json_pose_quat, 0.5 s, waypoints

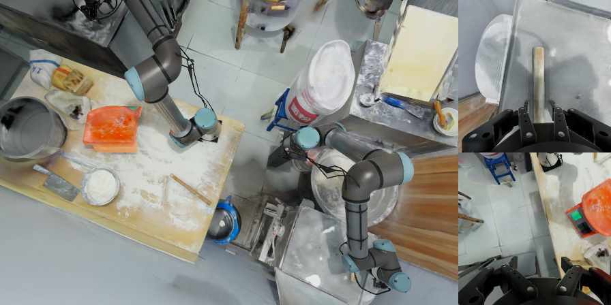R -326 -801 439, 0 0 -100, 92 -39 0, 88. L 559 681 83, -2 0 -100, 3 -100 0, 43. Camera 350 -71 1379, -16 -3 -99, -20 98 0
{"right": {"position": [-0.326, -0.801, 0.439], "rotation": [0.002, -0.834, -0.551, -0.001], "gripper": 0.088}, "left": {"position": [0.559, 0.681, 0.083], "rotation": [0.001, 1.000, 0.014, -0.011], "gripper": 0.043}}

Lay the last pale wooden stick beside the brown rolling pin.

{"right": {"position": [-0.326, -0.800, 0.439]}, "left": {"position": [0.558, 0.679, 0.061], "rotation": [0.000, 1.000, 0.014, -0.013]}}
